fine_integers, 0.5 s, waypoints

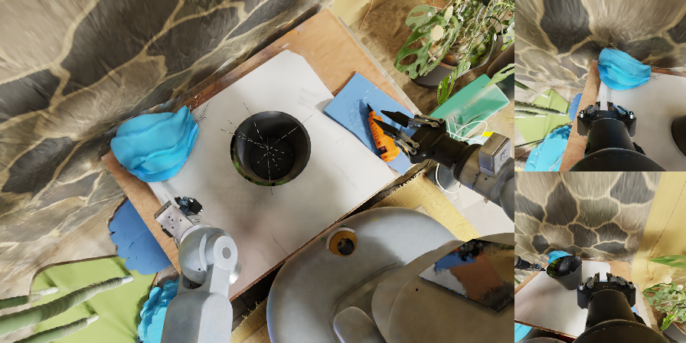R 326 -155 192, 83 24 -51, 26 -97 -3, 21. L 427 290 11, 52 12 -85, 23 -97 0, 21. Camera 244 174 1008, 14 -9 -99, -53 -85 0
32556,-15546,19178,-25832,-3137,-14678,2130,42650,29048,1129,-29407,-3366,-8499,2116

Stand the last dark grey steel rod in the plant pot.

32548,-15548,19163,-25824,-3132,-14694,2224,42394,29151,587,-29389,-3345,-8385,0
